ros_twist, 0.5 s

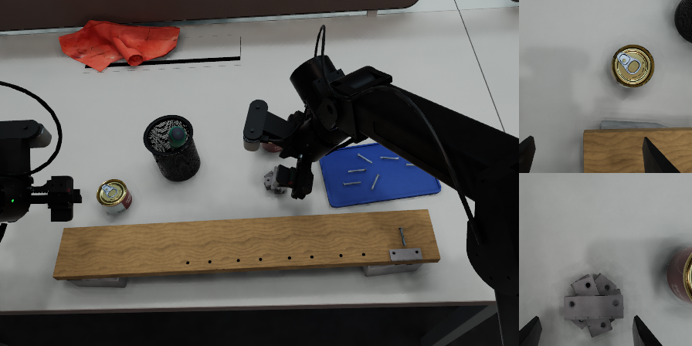R 397 6 58, 7 49 -87, 99 -16 -1, 58. L 292 352 143, 48 0 -88, 1 -100 1, 66. Camera -3 -10 691, 53 7 -85, 3 -100 -7

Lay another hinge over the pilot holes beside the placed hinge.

right_twist: {linear: {x: 0.004, y: 0.005, z: -0.051}, angular: {x: 0.00, y: 0.00, z: 0.02}}
right_gripper: {position: 0.058}
left_twist: {linear: {x: 0.000, y: 0.000, z: 0.000}, angular: {x: 0.00, y: 0.00, z: 0.00}}
left_gripper: {position: 0.066}
